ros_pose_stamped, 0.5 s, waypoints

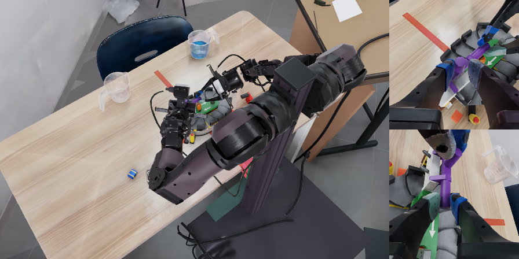R 331 11 122, 29 86 -42, 86 -4 50, 11. L 332 64 144, 59 -63 -50, -73 -69 2, 16. Camera -261 462 1105, 43 -31 -85, -59 -81 0
right_pose: {position: {x: 0.3305, y: 0.0110, z: 0.1221}, orientation: {x: -0.514, y: -0.669, z: -0.508, w: 0.174}}
right_gripper: {position: 0.0112}
left_pose: {position: {x: 0.3317, y: 0.0643, z: 0.1441}, orientation: {x: 0.798, y: -0.340, z: 0.455, w: 0.204}}
left_gripper: {position: 0.0164}

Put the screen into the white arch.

right_pose: {position: {x: 0.3284, y: 0.0109, z: 0.1215}, orientation: {x: -0.514, y: -0.669, z: -0.509, w: 0.174}}
right_gripper: {position: 0.0219}
left_pose: {position: {x: 0.3316, y: 0.0638, z: 0.1447}, orientation: {x: 0.797, y: -0.341, z: 0.455, w: 0.203}}
left_gripper: {position: 0.0217}
